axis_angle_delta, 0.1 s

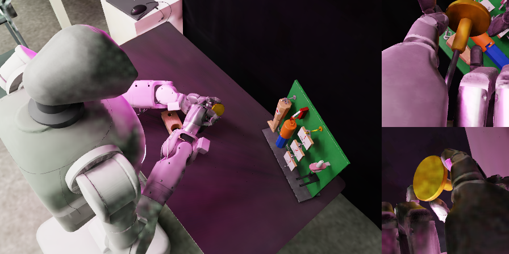R 475 -102 191, 92 -25 -30, -38 -41 -83, 49, tips -53 -67 201, -51 -129 200, -26 -78 97, -6 -81 91, 13 -87 80. L 480 -75 176, 0 -80 60, 30 -57 -76, 43, tips -53 72 195, -53 125 195, -28 80 95, -8 83 91, 11 89 81. Camera -20 -527 1156, 33 39 -86, 77 -64 0

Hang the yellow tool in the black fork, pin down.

right position: -0.2 -0.9 0.6; gripper: 0.3
left position: 0.0 0.3 -0.3; gripper: 4.5; middle: 0.0 0.0 0.0; ring: 0.0 0.0 0.0
